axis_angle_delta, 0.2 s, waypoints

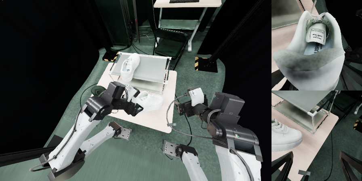R 269 -160 250, 62 38 -69, 56 -82 4, 97. L 182 95 242, 33 -53 -78, -44 -82 37, 83. Camera 59 3 717, 40 23 -89, 27 -95 -13

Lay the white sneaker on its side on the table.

right position: -0.4 0.5 -1.2; rotation: -0.34 -0.37 0.87 10.0; gripper: 9.8
left position: 1.5 -3.0 -2.3; rotation: -0.75 0.40 -0.52 11.1; gripper: 4.3
